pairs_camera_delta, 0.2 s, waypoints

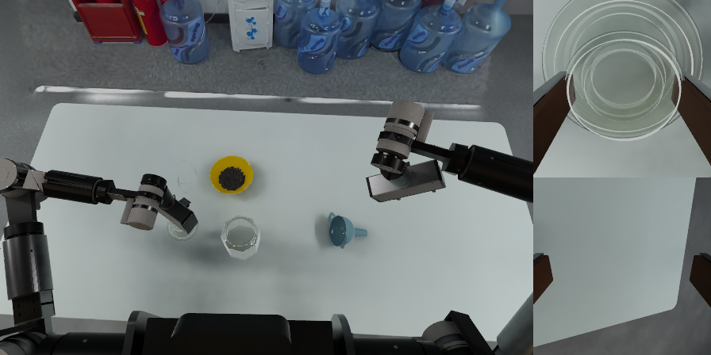R 358 36 857, 51 21 84, 85 -26 -46, 74. L -262 140 1080, -1 44 90, 81 52 -25, 52. Camera 1162, 1 -44 -90

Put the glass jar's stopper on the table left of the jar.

R: position x=-37 y=+2 z=+54 rotation rx=-7.0 ry=+2.4 rz=-10.7 | L: position x=-3 y=+23 z=+46 rotation rx=-0.3 ry=-0.2 rz=-0.1 grip=-40
